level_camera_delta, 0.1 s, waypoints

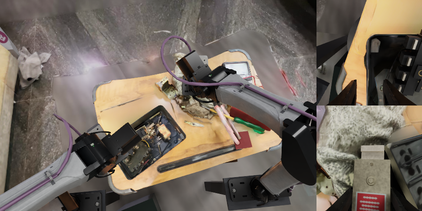R 129 716 325, 1 90 43, 100 0 -2, 37. L -148 702 77, -9 99 14, 79 -2 61, 28. Camera 798, 0 95 33, 100 0 0

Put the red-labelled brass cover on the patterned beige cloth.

R502494505504501500495 L497500498500500502501
